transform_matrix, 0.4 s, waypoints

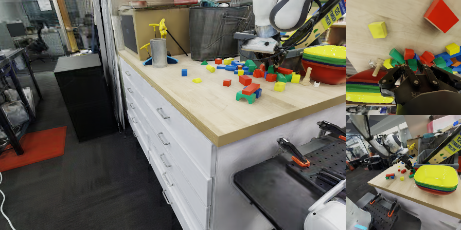R 495 -165 53, 8 -40 -91, 98 21 -1, 34. Camera -94 569 306, 81 -34 -48, -42 -90 -6
matrix: -0.190 0.979 0.079 0.495 0.892 0.206 -0.402 -0.165 -0.410 -0.006 -0.912 0.053; gripper: 0.034

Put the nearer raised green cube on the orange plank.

matrix: -0.189 0.979 0.081 0.497 0.894 0.206 -0.398 -0.163 -0.406 -0.003 -0.914 0.052; gripper: 0.035
